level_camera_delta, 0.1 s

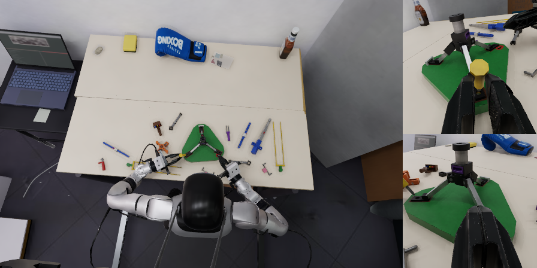R 96 1011 246, -58 8 81, 82 0 58, 0. L -84 1007 249, 92 7 39, 38 17 -91, 10. Camera 1079, 1 94 33, 100 -1 0

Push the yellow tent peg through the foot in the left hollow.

R500500500500500500500 L501504502500500500490
